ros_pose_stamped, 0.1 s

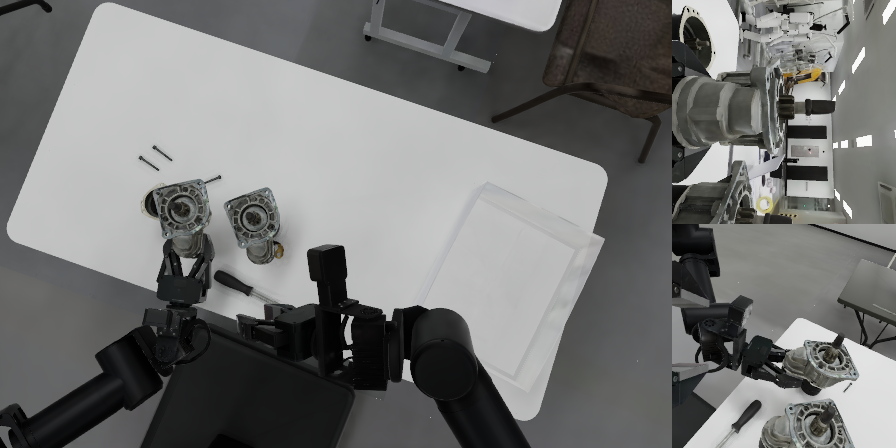R 331 -6 334, -15 77 -62, 45 -51 -73, 48. L 403 187 144, 97 24 0, 24 -97 0, 48. Camera 430 -98 1156, 9 4 -99, 36 -93 0
right_pose: {position: {x: 0.3307, y: -0.0061, z: 0.3338}, orientation: {x: -0.867, y: -0.246, z: -0.034, w: 0.433}}
right_gripper: {position: 0.0482}
left_pose: {position: {x: 0.4027, y: 0.1875, z: 0.1443}, orientation: {x: -0.702, y: -0.087, z: -0.702, w: 0.086}}
left_gripper: {position: 0.0479}

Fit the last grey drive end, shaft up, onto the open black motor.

right_pose: {position: {x: 0.3190, y: -0.0057, z: 0.3142}, orientation: {x: -0.868, y: -0.350, z: -0.035, w: 0.350}}
right_gripper: {position: 0.0370}
left_pose: {position: {x: 0.4038, y: 0.1849, z: 0.1396}, orientation: {x: -0.702, y: -0.083, z: -0.702, w: 0.087}}
left_gripper: {position: 0.0033}
